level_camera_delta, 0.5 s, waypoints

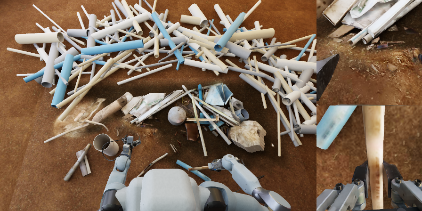R 464 1475 100, -9 100 -2, -15 1 99, 19. L -186 1346 335, 12 60 79, 99 1 -16, 101. Camera 1567, 1 91 41, 100 -1 0

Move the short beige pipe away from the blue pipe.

R568530505502534489481
